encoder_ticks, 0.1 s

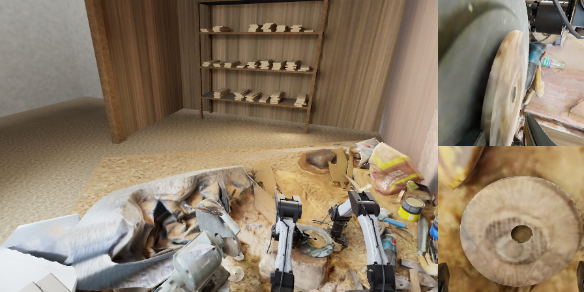R joints -6 145 86 -26 1 26, 429 -245 -127, 8 -2 -100, -54 -84 -2, 97. L joints -14 118 37 38 59 -52, 318 -32 38, 17 -92 -35, 7 -34 94, 26. Camera -621 455 998, 91 -3 -41, -3 -100 0
1977,3696,3022,1750,2059,2347,97,1893,3386,2474,2479,2716,1452,26

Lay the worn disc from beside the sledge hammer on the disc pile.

1976,3673,3013,1783,2110,2369,97,1933,3373,2459,2433,2745,1510,26
